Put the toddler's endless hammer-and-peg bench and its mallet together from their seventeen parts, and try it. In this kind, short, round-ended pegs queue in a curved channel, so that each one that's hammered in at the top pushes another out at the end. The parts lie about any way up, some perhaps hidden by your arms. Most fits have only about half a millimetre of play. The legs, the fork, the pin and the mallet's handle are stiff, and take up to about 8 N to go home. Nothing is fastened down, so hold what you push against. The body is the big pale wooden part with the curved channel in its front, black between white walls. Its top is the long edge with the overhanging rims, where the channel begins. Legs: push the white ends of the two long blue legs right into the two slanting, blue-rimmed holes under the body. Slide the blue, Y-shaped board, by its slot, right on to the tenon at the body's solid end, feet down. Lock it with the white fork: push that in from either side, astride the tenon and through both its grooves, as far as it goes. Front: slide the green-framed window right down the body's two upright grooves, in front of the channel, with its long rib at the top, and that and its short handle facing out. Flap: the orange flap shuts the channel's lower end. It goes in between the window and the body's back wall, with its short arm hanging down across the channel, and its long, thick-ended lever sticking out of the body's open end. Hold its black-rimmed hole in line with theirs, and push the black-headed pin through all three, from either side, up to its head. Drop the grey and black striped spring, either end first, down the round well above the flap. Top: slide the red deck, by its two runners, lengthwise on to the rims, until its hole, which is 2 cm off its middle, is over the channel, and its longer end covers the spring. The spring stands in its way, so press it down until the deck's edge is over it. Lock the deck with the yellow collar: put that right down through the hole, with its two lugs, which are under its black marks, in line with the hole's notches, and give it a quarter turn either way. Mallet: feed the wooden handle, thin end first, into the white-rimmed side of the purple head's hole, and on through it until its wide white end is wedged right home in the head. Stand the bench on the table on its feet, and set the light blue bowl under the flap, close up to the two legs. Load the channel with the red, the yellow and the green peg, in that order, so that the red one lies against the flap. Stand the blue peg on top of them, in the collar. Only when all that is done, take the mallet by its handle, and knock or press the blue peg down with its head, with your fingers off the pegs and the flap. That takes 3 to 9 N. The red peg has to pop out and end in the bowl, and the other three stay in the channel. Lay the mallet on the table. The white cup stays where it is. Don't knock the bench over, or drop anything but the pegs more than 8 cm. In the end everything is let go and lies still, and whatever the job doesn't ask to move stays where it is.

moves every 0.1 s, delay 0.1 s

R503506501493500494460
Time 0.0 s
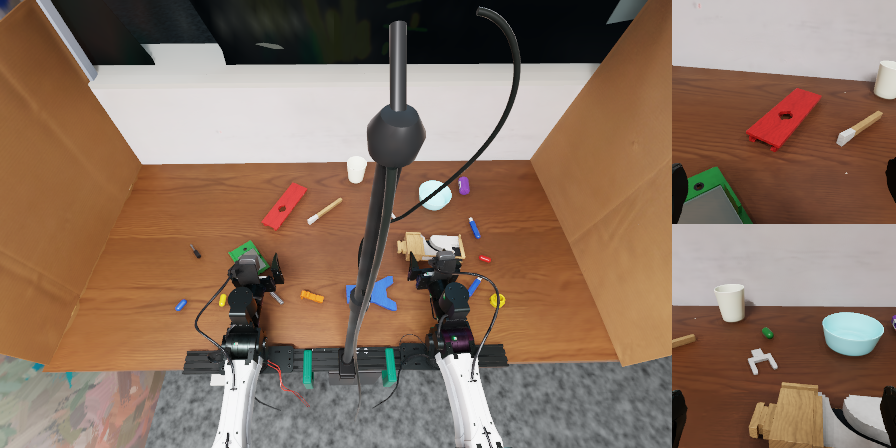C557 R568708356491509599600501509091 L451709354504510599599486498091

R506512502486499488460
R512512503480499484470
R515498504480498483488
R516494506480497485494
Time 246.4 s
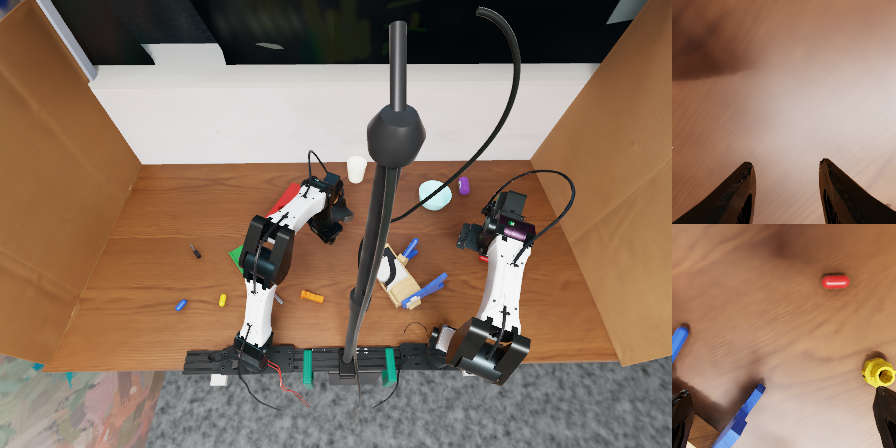C557 R601699354517591539591500459084 L494732379512599498572490431029

L453477515503460500500
L452478513503460500500
L452479511503460500500
L452479510503460500500
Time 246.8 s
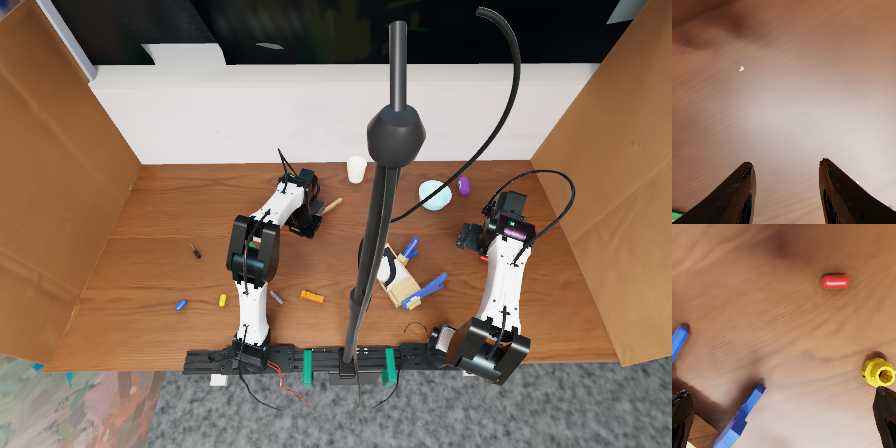C557 R601699354517591539591500459084 L477732382509600498594491467029

L452481507503460501500
L453482505504460501500
L453483502504460502500
L452483501505460502500
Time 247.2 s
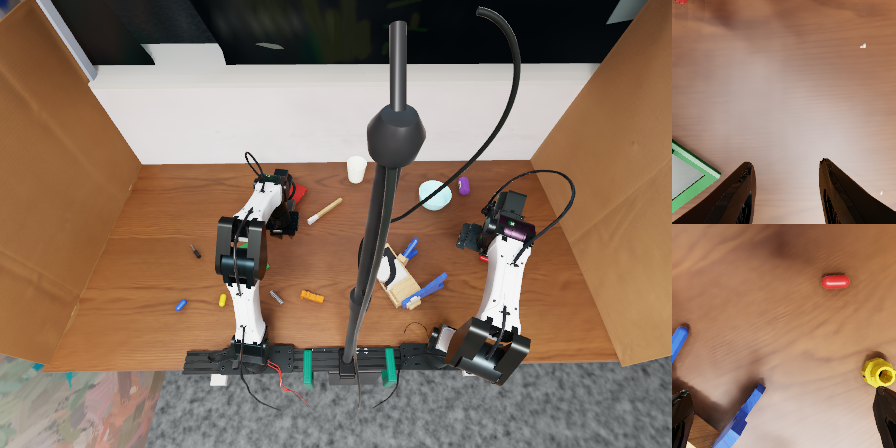C557 R601699354517591539591500459084 L461733381505600497600495508029

L453484500505460502500
L453485498505461503500
L458487499506465503500
L462489499506469503500
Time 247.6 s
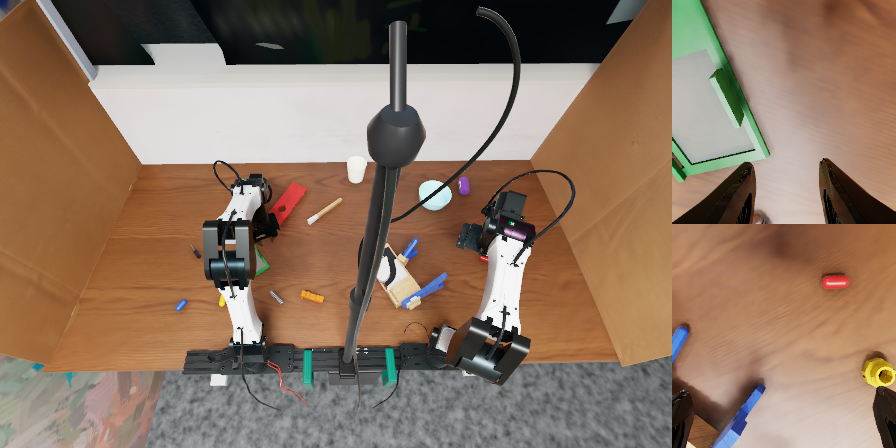C557 R601699354517591539591500459084 L445735377502600494589501546029

L474498502507480502500
L484507505508489501500
L494502507507496500500
L497492507506498500500
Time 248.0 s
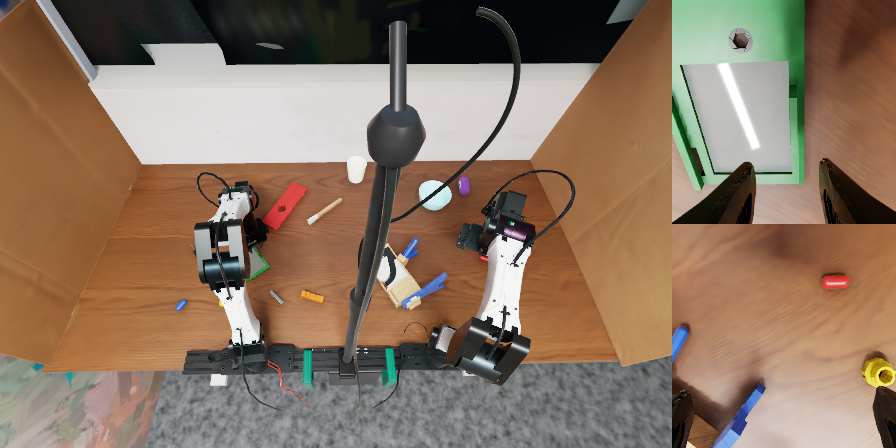C557 R601699354517591539591500459084 L439740375501600494580503560029

L498487511507499500500
L498487511507499500500
L498487511507499500500
L498486511507499500500
L498487509506499500500
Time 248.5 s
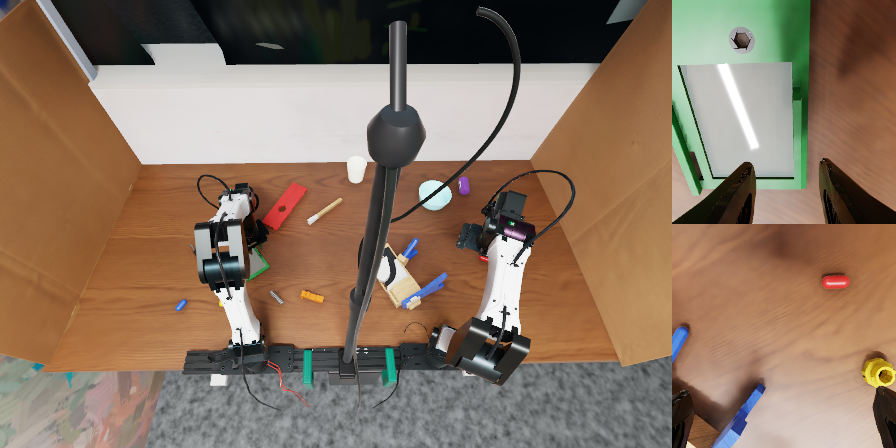C557 R601699354517591539591500459084 L438740375501600495580503560029

L499488508506499500500
L500490507504500499500
L500494505
L501497504
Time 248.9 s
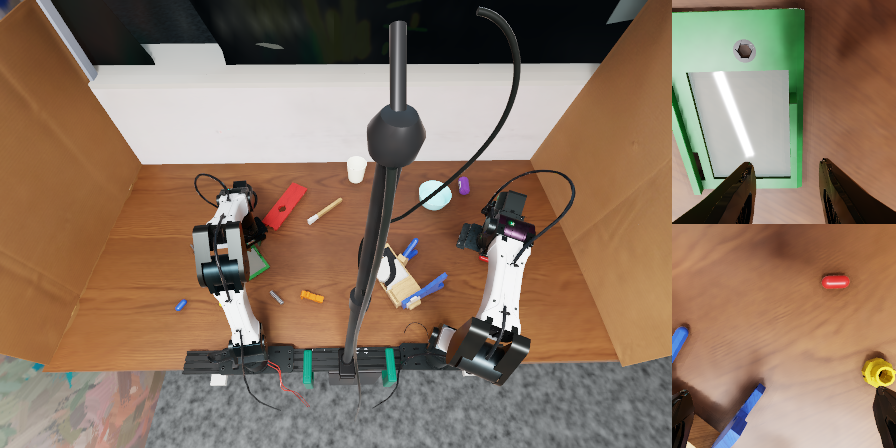C557 R601699354517591539591500459084 L438738377500600499579500561029

L501498503
hold
hold
hold
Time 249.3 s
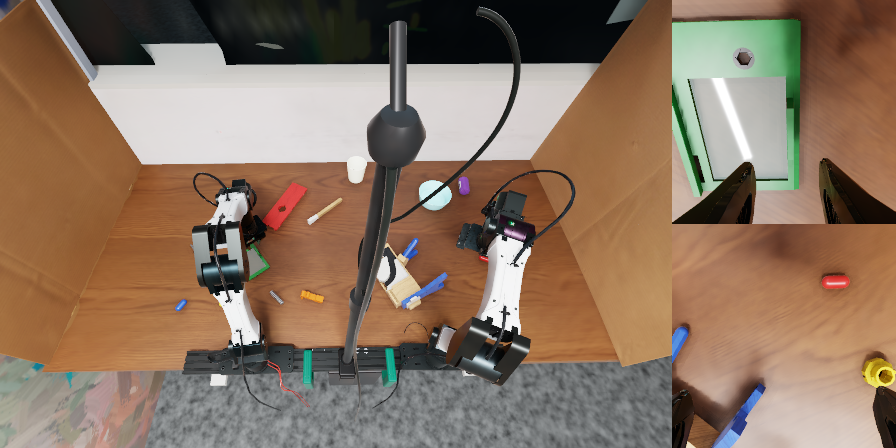C557 R601699354517591539591500459084 L438737378500600501579499561029

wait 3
L501510499
L502519499
L502527497
L503535492496501500500
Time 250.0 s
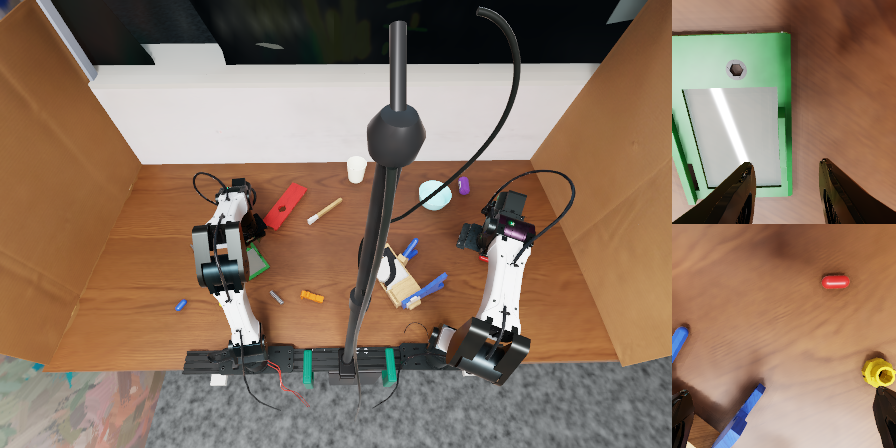C557 R601699354517591539591500459084 L437738380500600505579497561029

L503538488494501500500
L504536488494501500500
L503526489495501500500
L503519489495501500500
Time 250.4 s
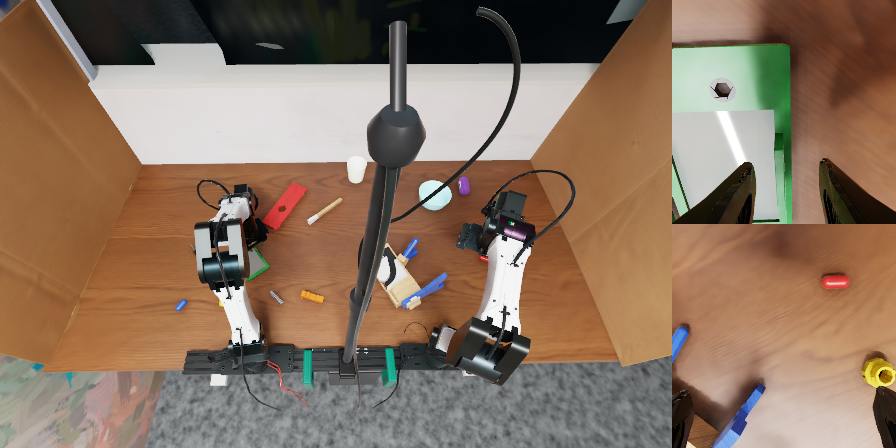C557 R601699354517591539591500459084 L438745380501600503579497561029

L503515490496501500500
L503514490496501500500
L503514490496501500500
L503514490496501500500
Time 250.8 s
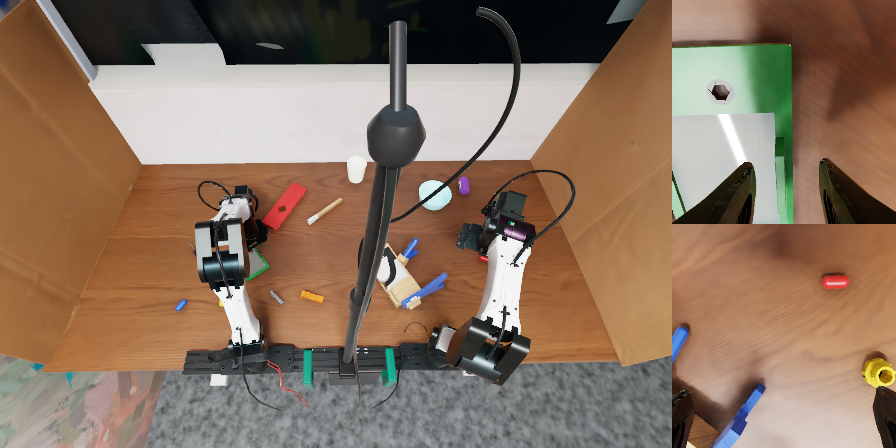C557 R601699354517591539591500459084 L438746379501600503579498561029

L502512492496500500500
L502507495
L502503498
hold
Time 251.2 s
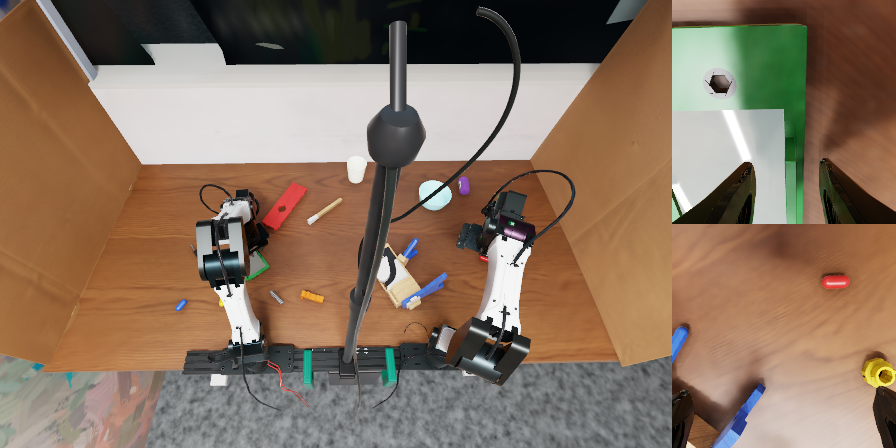C557 R601699354517591539591500459084 L438748377501600500579499561029

L501500500500500500471
L500500500500500500471
L500500500500500500491
hold
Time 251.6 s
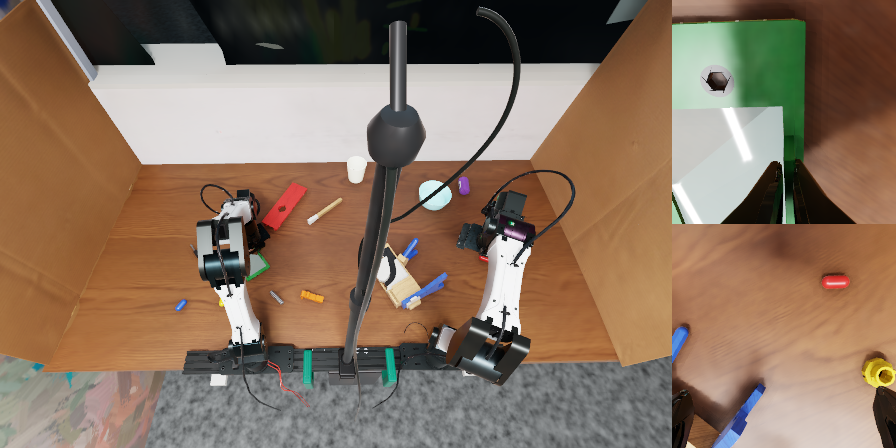C557 R601699354517591539591500459084 L438749377501600500580499560005

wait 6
L500487499500498500496
L500474499
L516466504502496499496
L532461514507495499496
L554463521511496499496
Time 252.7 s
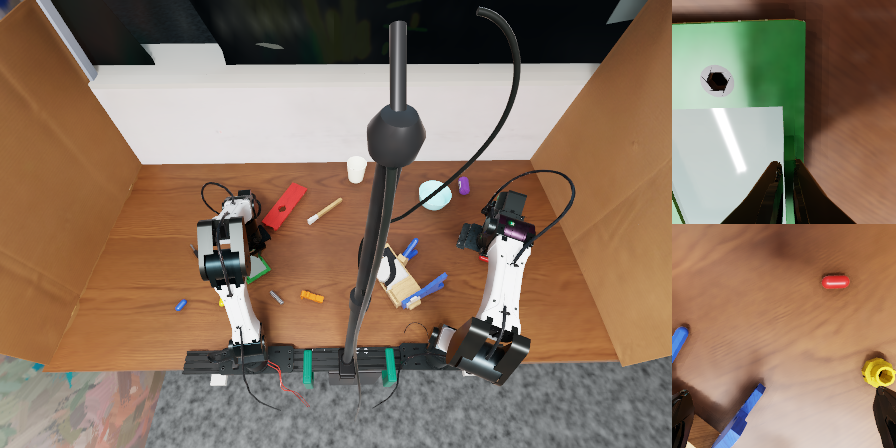C557 R601699354517591539591500459084 L443746375501600494579502561005

L566467519512496498496
L573473511510496496496
L574477506510496495496
L573477502510496494496
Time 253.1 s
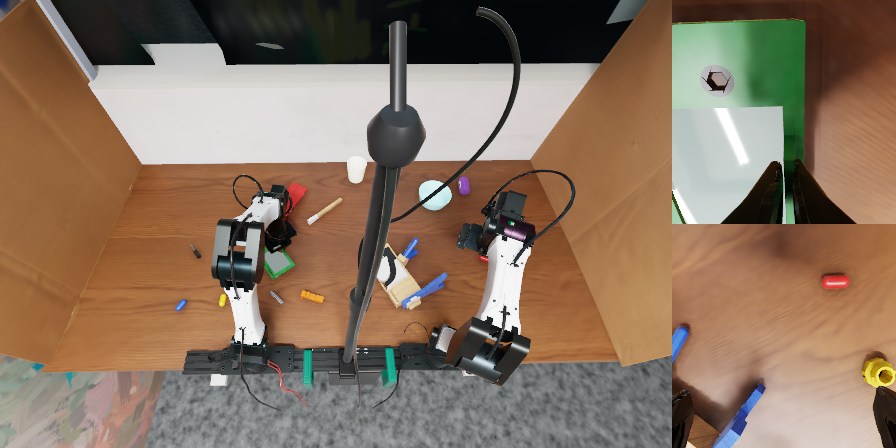C557 R601699354517591539591500459084 L466743376502600498582499557005

L574477498510496493496
L573478490509497493496
L572478485508497492496
L570479478506497492496
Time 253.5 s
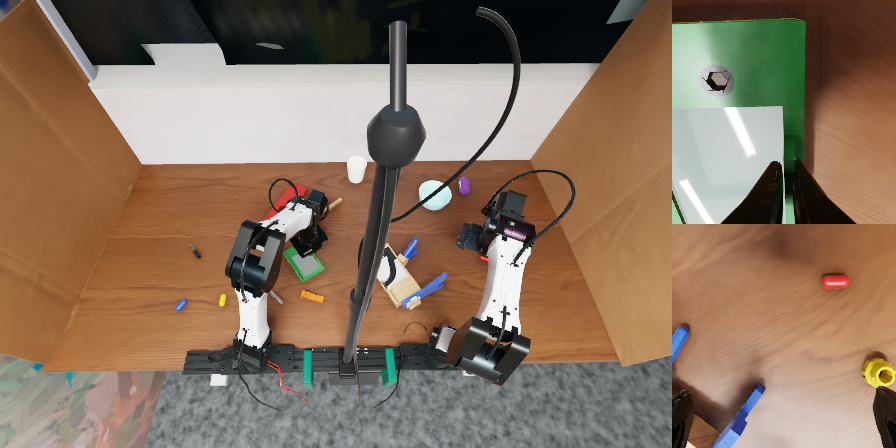C557 R601699354517591539591500459084 L491742371506600503584493553005

L567480473505497491496
L565481468504497491496
L563482465504498490496
L557485464503499491496
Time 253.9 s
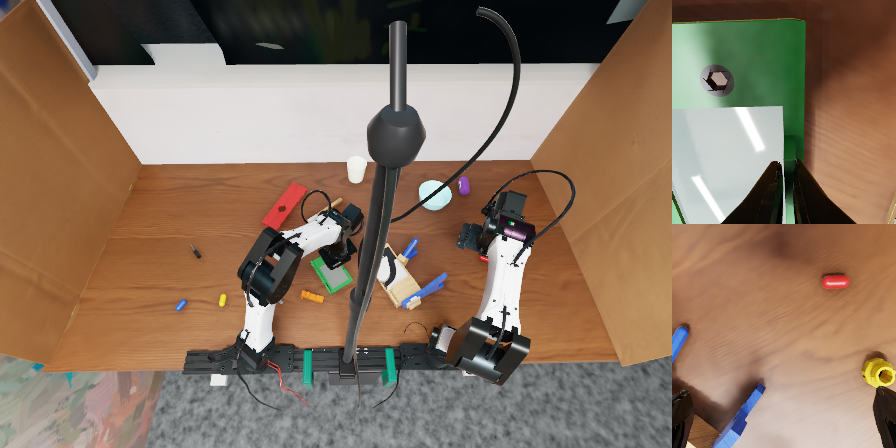C557 R601699354517591539591500459084 L513742359511599505586488549005

L551487465502500492496
L540494480502500494496
L534500496502501495496
L522500506502500497496
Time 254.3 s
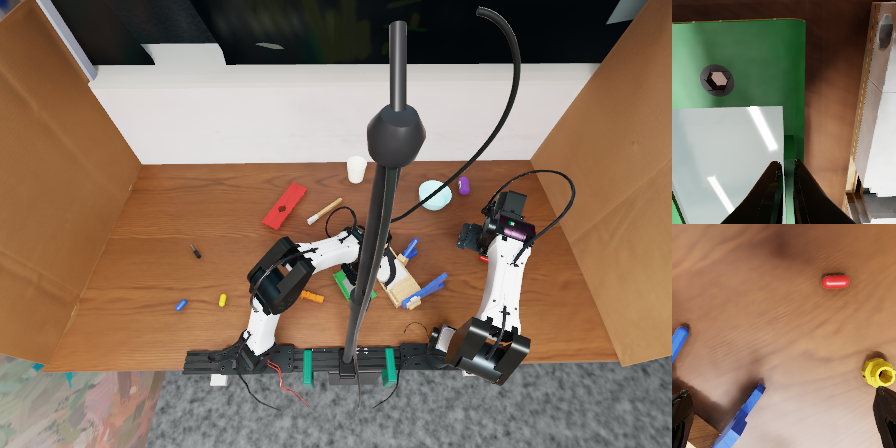C557 R601699354517591539591500459084 L528742349517598505588483545005

L513498509
L509491508502498497496
L510488508503498496496
L510489508503498496496
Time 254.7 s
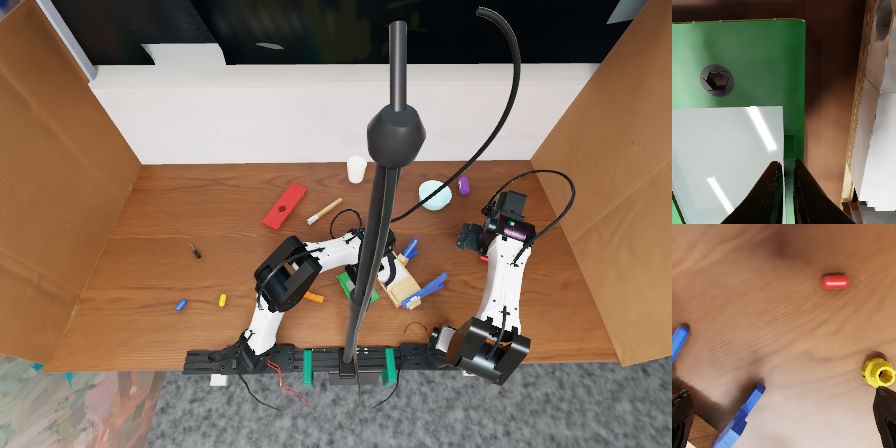C557 R601699354517591539591500459084 L529744349516599504588484545005

L509489508503499497496
L507491506502499497496
L504494504
L501497502
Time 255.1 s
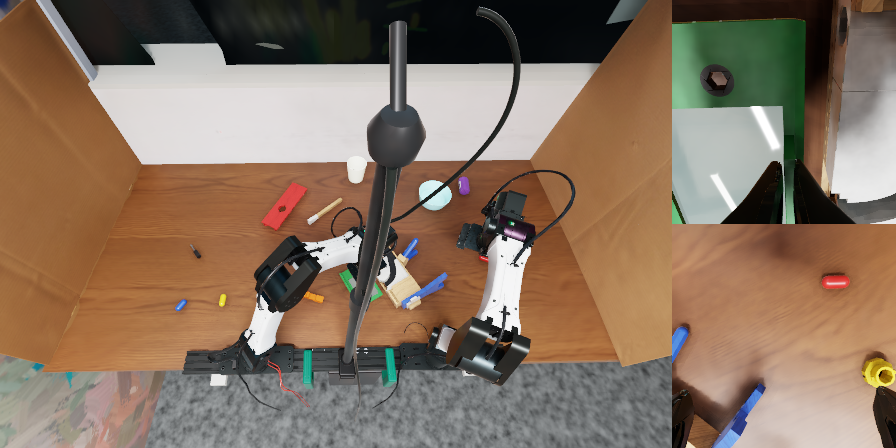C557 R601699354517591539591500459084 L531742351518598506587481545005

L501497502
L500498501
hold
hold
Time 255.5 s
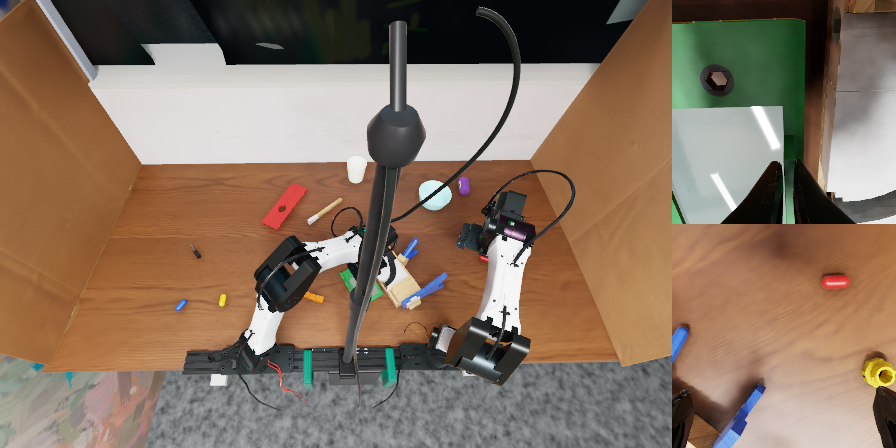C557 R601699354517591539591500459084 L532742351519598506587480545005

hold
L502498501
L504497502
L505497503501500501496
L505499503
L502502501
L499506499499500503496
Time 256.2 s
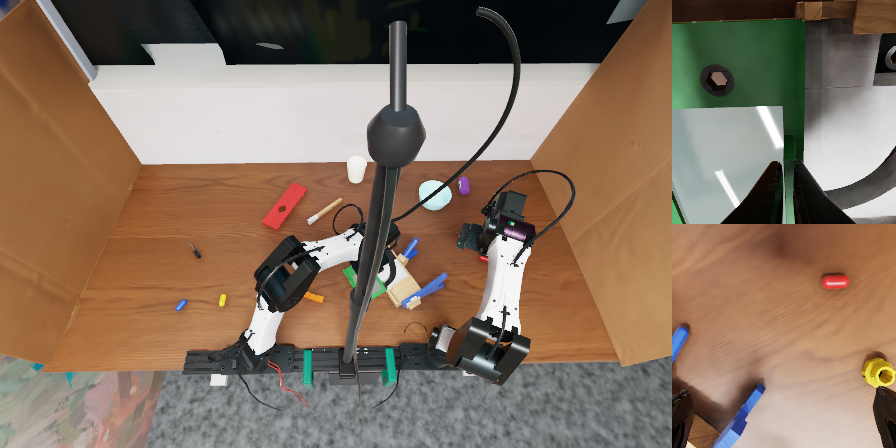C557 R601699354517591539591500459084 L534739353522597509586477545005

L497508499499500504496
L497508498499500504496
L497508498499500503496
L497508498499500503496
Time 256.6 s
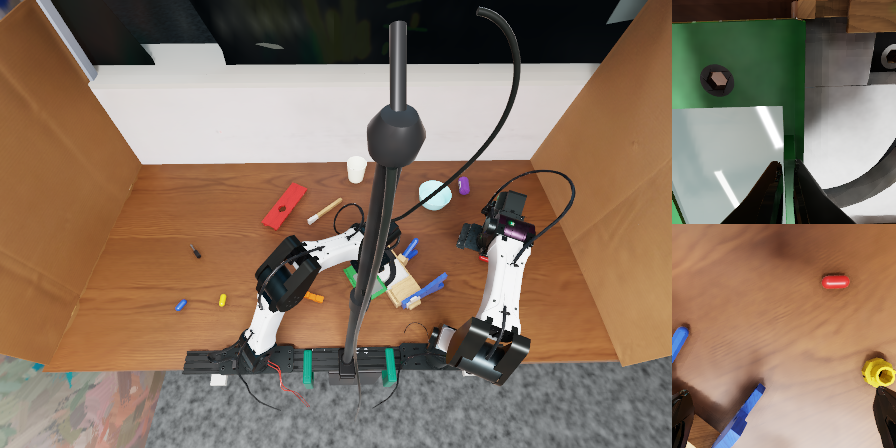C557 R601699354517591539591500459084 L534739353521597508586478545005

L497507498499500503496
L498505499
hold
hold
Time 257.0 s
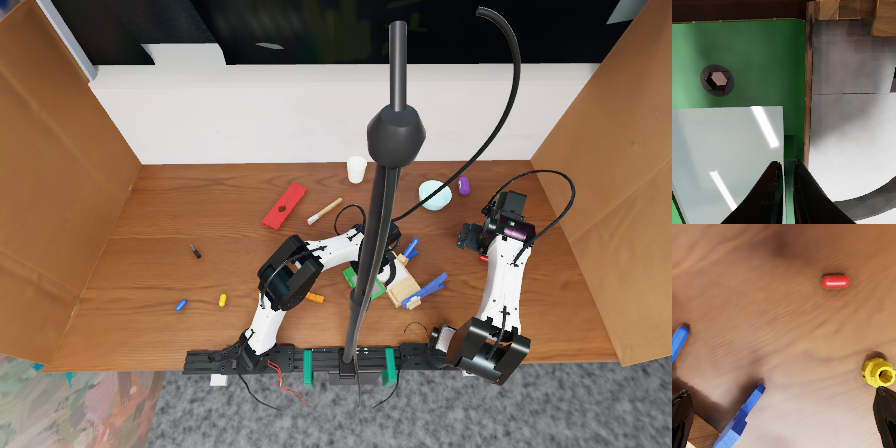C557 R601699354517591539591500459084 L533741353518598507587480546005

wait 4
L500500498
L500501497499501500496
L500501498
hold
hold
hold
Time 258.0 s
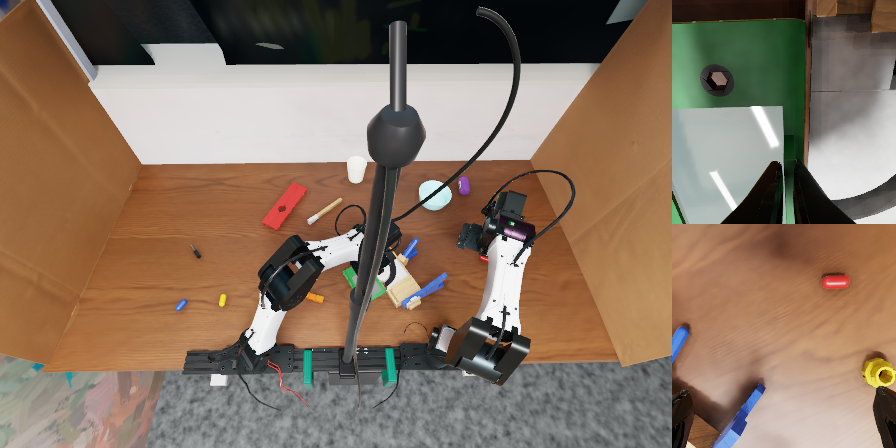C557 R601699354517591539591500459084 L534741353518598507587480545005

L504500501
L508499503
L508499502
L505499500
L502500499
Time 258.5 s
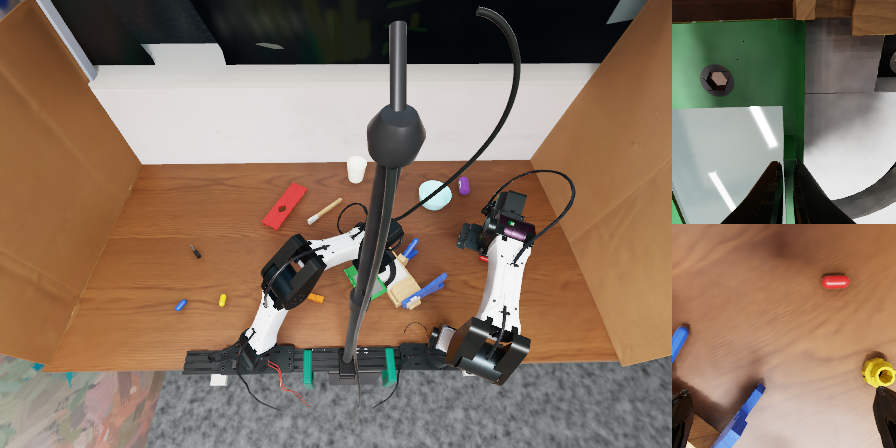C557 R601699354517591539591500459084 L535740354518598507587481545005

hold
hold
L505499501
L509498504
L513497506501501500496
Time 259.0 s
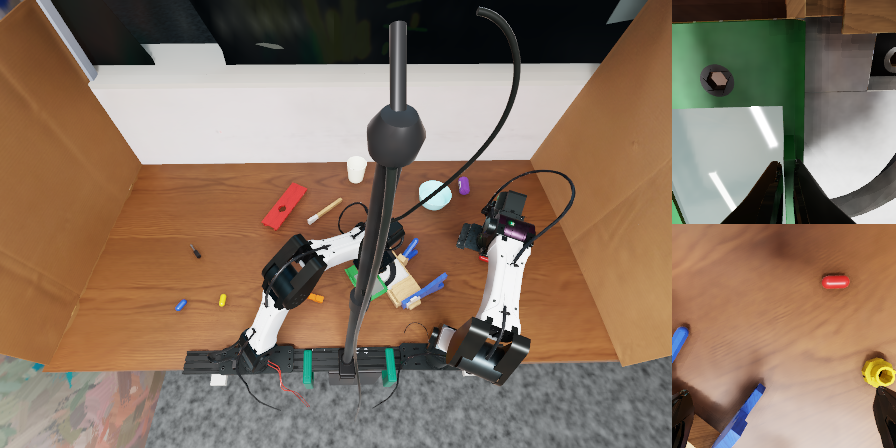C557 R601699354517591539591500459084 L537740354518598507587481545005

L514496506
L514496507501500500514
L515496507
L518495509
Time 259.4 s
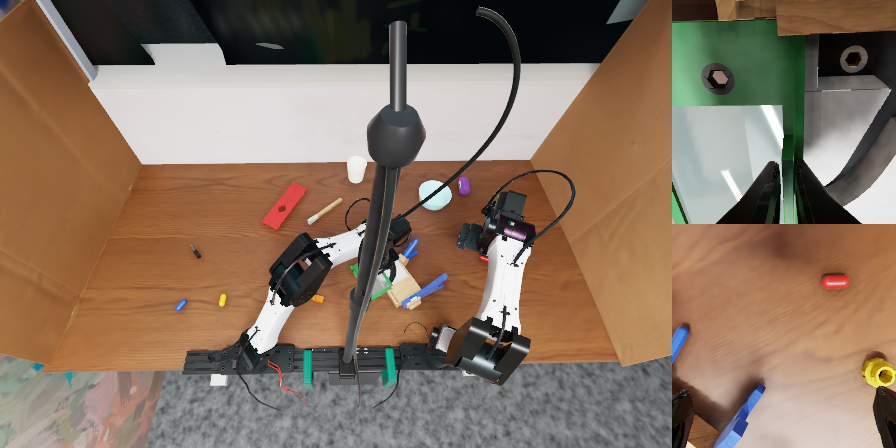C557 R601699354517591539591500459084 L542739357518598507588480544017

L520495511501499500491
L523495512501499500490
L523495513501499500495
L521496512
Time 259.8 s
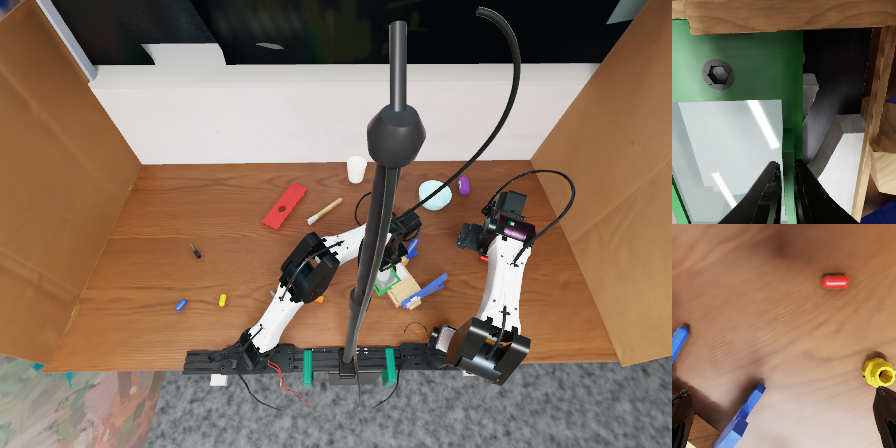C557 R601699354517591539591500459084 L549737360518598507588481544005

L519497511
L511499507
L505501504
L500502502
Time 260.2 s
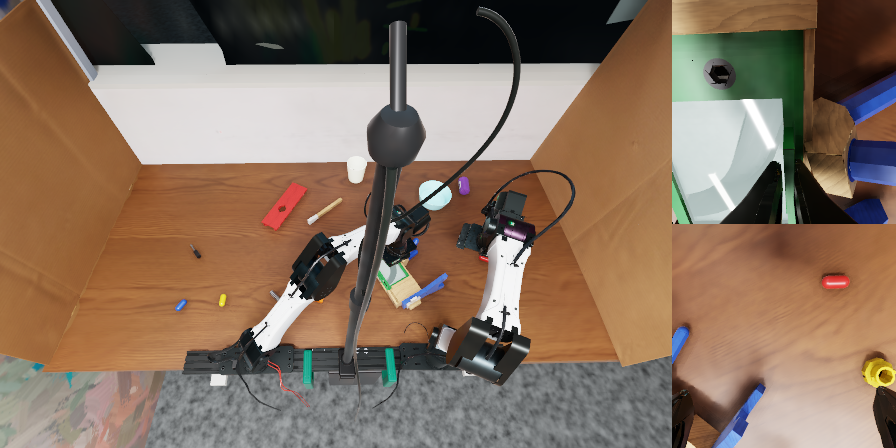C557 R601699354517591539591500459084 L553735362518598507588481544005

L500502501
L500502502
L500502502
L500502502
L500502501
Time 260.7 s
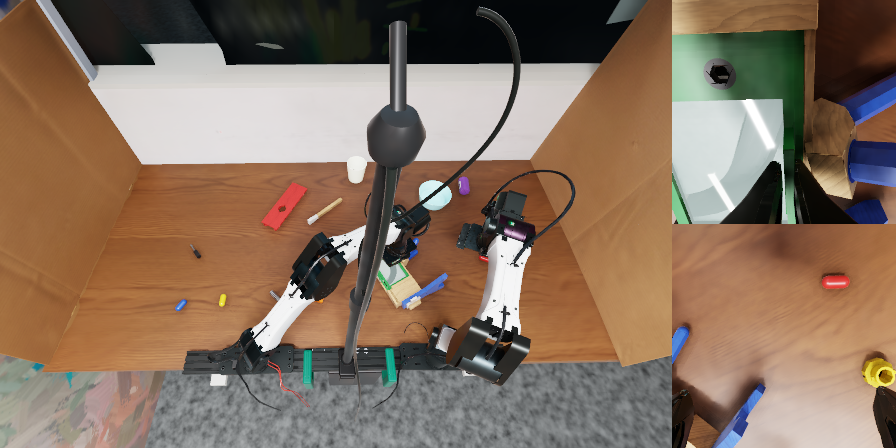C557 R601699354517591539591500459084 L553736362518598507587481545005

hold
hold
hold
hold
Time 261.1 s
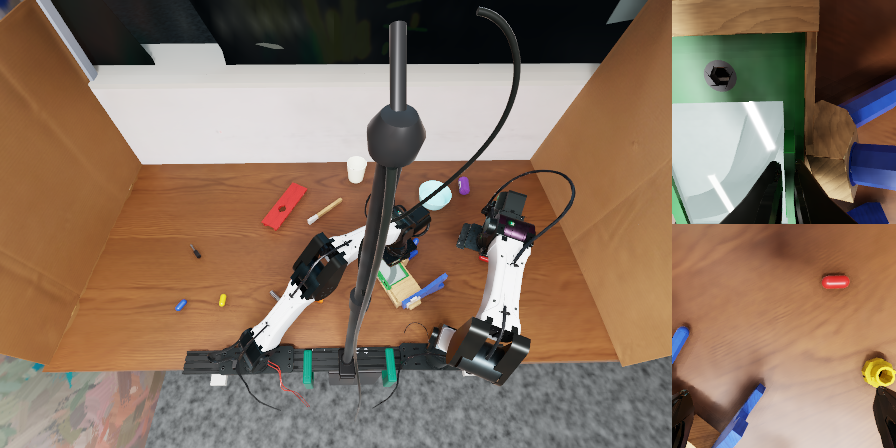C557 R601699354517591539591500459084 L553736362517598507587481545005

L500501501500500500507
L500501500500500500507
hold
hold
hold
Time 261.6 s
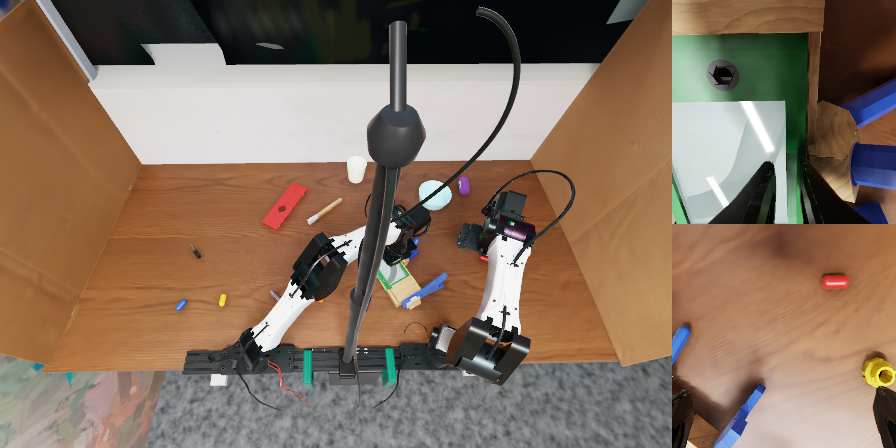C557 R601699354517591539591500459084 L553736363517598508587481545011

hold
R499500501500501501500 L497487499
R498500502501501502500 L495474499500502500500
R483503513500500508506 L488459505502503500500
R467507524500498514506 L483449512503505498500
R448510534498495520500 L467446525506505498500
R437509537497494522500 L452443540509505496500
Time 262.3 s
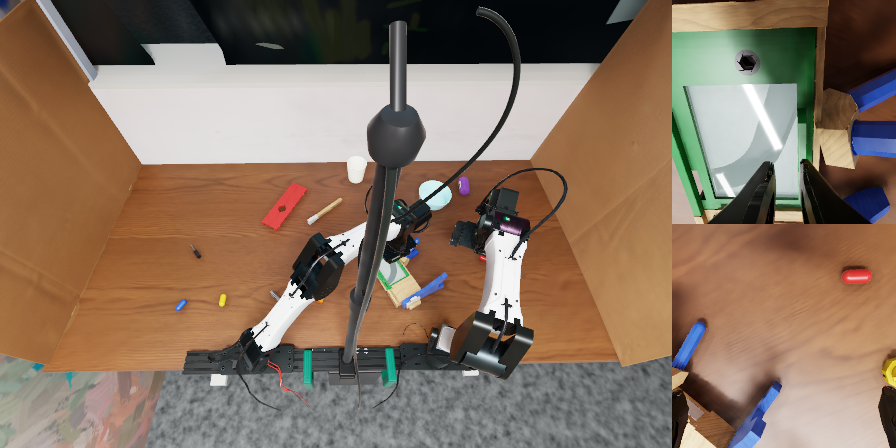C557 R594703359507593536592508462089 L549729363514599506589485543011

R428508535495494523500 L439442545510504496500
R424509530492494522500 L430447541510505498500
R420510522490494521500 L425457532508505501500
R419511517488494520500 L424465525507506503500
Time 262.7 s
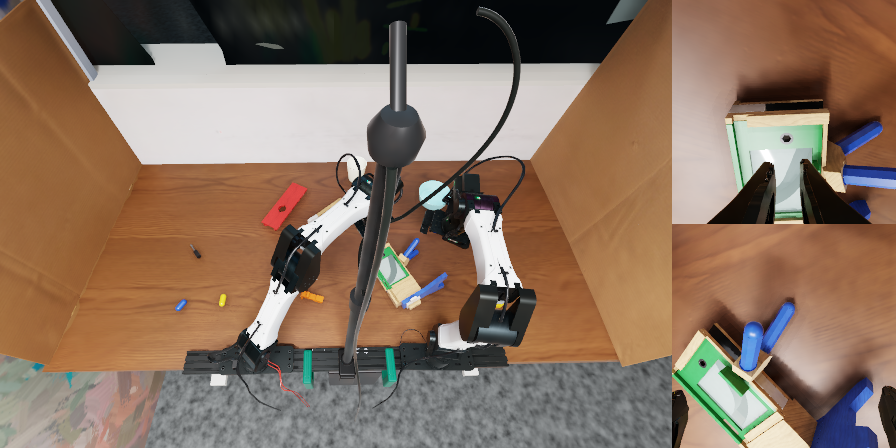C557 R570708369484595526593523471089 L529715379518597515588477542011

R418512508486495518500 L421468519507505503500
R418512503485495517500 L420468515508505503500
R418513495483496515500 L418468510508505504500
R419513490482496513500 L419469507509505504500
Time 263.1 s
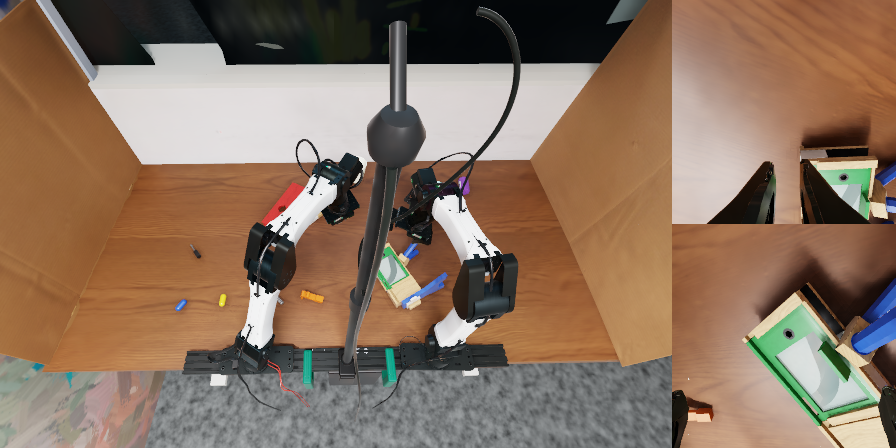C557 R544714370468594508591533475089 L503709386514597519588479542011

R421514482481496511500 L419472501509506505500
R422514477480496509500 L419474496509506505500
R425515471479497507500 L420476489509506506500
R426516467479497505500 L420477484509506507500
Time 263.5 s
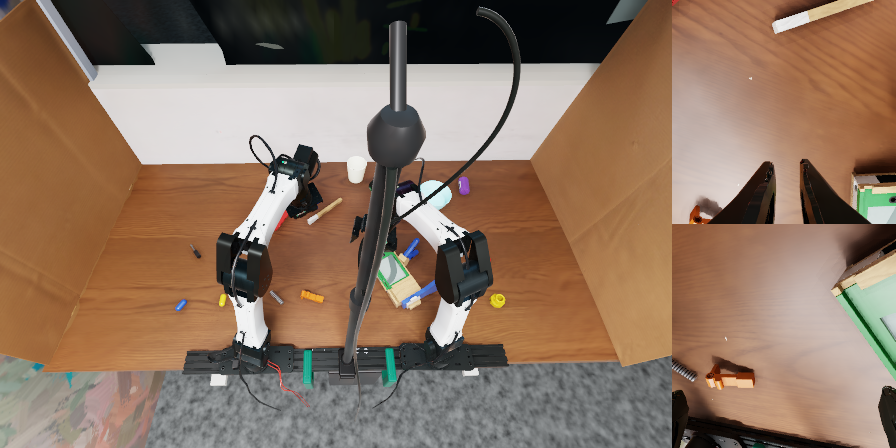C557 R519721363462591486591534476089 L477703387510596526589480542011

R431517460479497503500 L422480476508506508500
R434518457480497502500 L424482471507506509500
R442518457482497500500 L427485464506505511500
R449519459484497499500 L429488460506505512500
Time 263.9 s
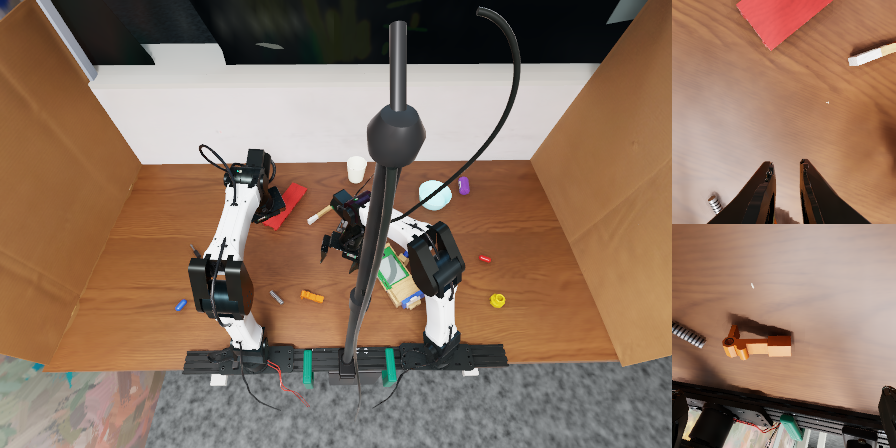C557 R499729348465587465593528476089 L451699380502595532590484542011

R462523469491497500500 L433491454505505512500
R472526477496497502500 L436494449504505513500
R486518486497498501500 L445498448503504512500
R498514487495499498500 L453500448502503512500
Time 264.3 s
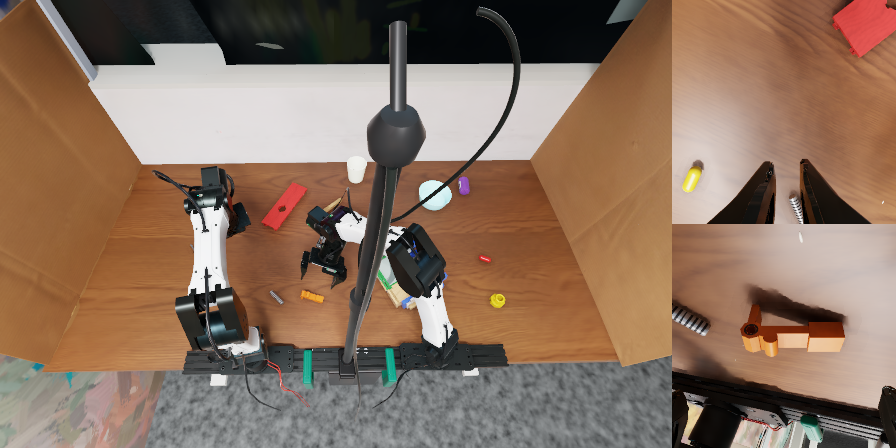C557 R488735341464585460593530479089 L429698365491593536590492544011

R501510492496500498500 L465503453501500509500
R501507492496500498500 L472504458500497507500
R501507492496500498500 L485503473500498504500
R501507493497500499500 L494501485
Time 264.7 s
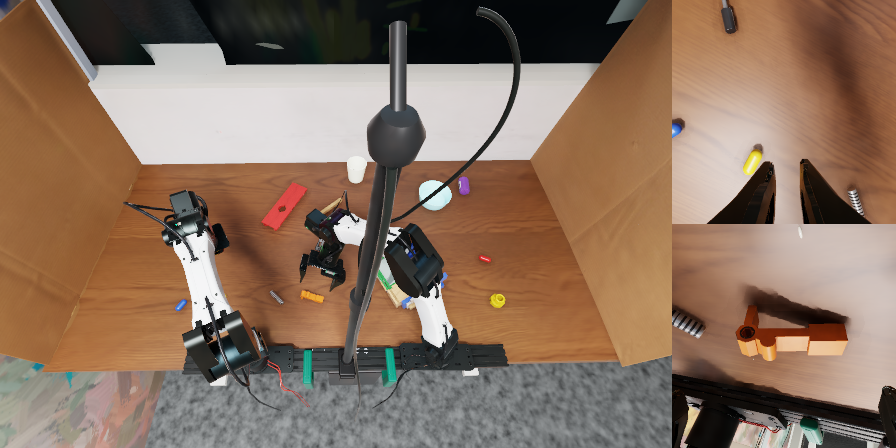C557 R488736341465584459593529479089 L418700353483592535587498548011

R501506493497500499500 L499499492
R500504495 L500499493
R499502498 L500499493
L501499493
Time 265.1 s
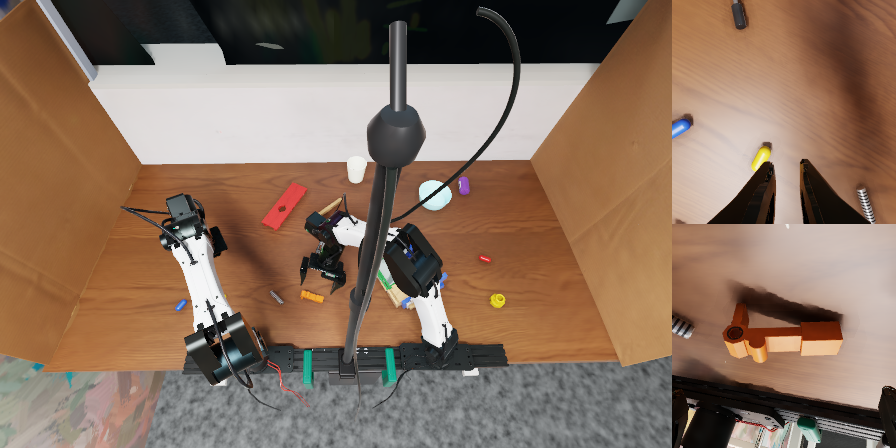C557 R488738339466584457594527478089 L418700352482592535588499548011

L501498495
L501498497
hold
hold
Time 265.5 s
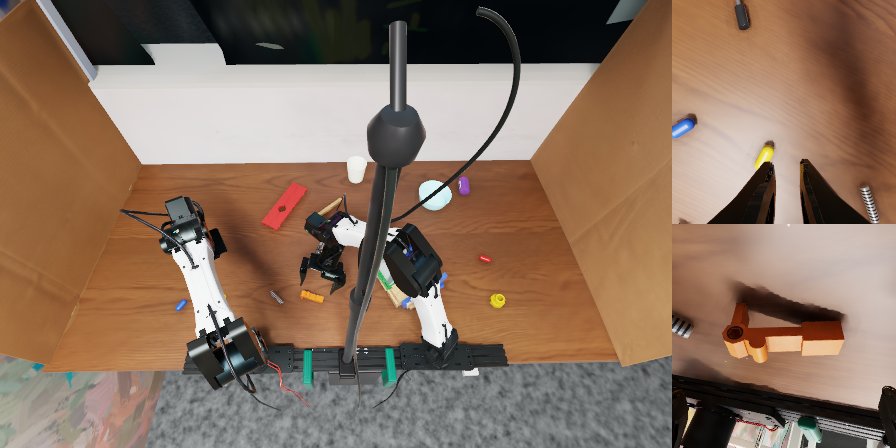C557 R488738339466584457594527478089 L418700351481591536588500547011

hold
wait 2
R498508498
R495516495
R494521492
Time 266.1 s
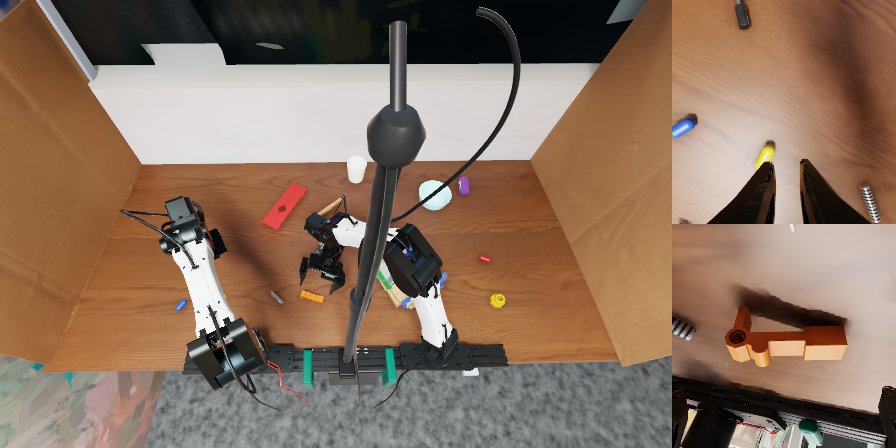C557 R487740339465584458593529479089 L418700351481591536588500547011

R494522490499499499500
R495519492
R496516493
R498509495
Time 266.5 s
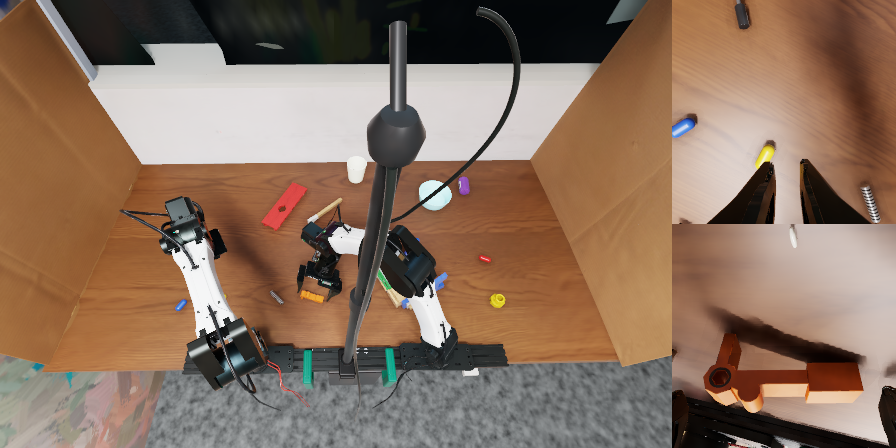C557 R485747336466584457594528480089 L418700351481592536588500547011

R499504497
hold
hold
hold
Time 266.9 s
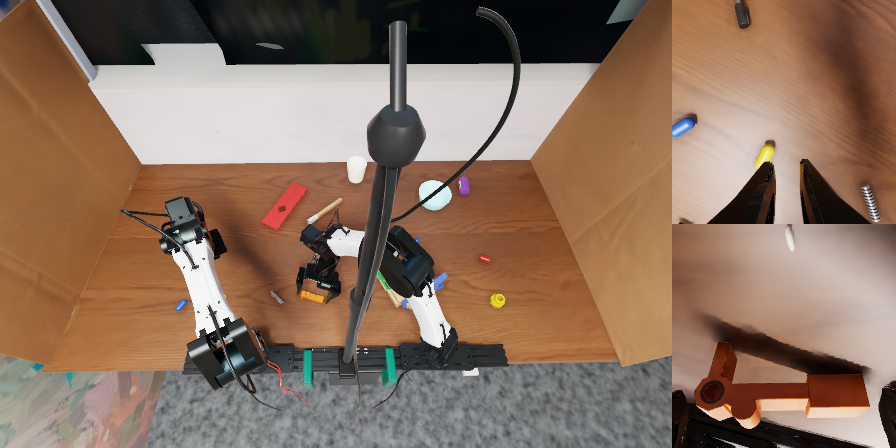C557 R484748335465583457594528479089 L418700351482592536588500547011

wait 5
R501501500500500499468
R501501500500500499468
R500500501500500499484
R500499501501500500487
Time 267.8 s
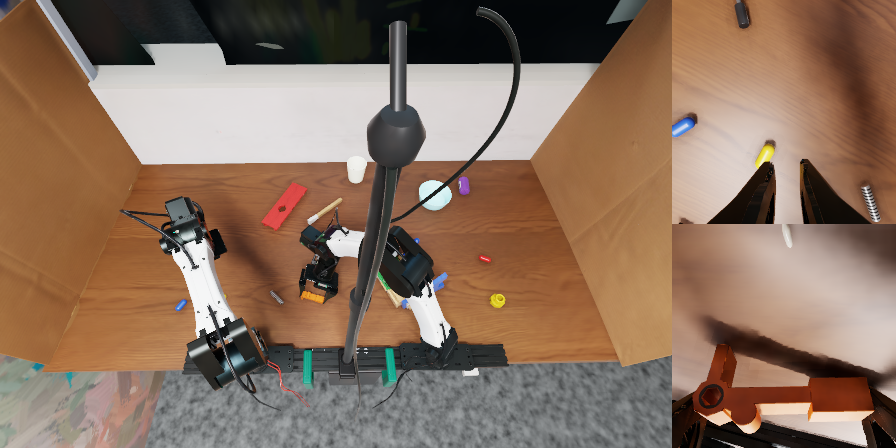C557 R484748335466583456594527479071 L418700351482592536588500547011

R500499501501500500487
R501499501501500500487
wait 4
R500484500499502499490 L512498516505504495521
R500469499498503499490 L524496532510507490521
R494454518498512504490 L536491549515512485510
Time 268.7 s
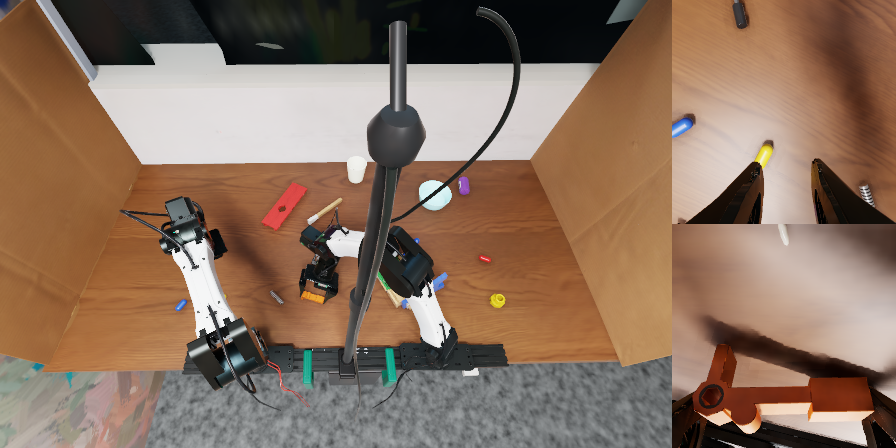C557 R487748333469583454595523477071 L419699353484591539589496545031

R483440541502520511490 L546489559517515482500
R478428561503527518490 L553484561518517480500
R483424572502531520490 L558477561519518480500
R490424574501531522490 L564473556518520479500
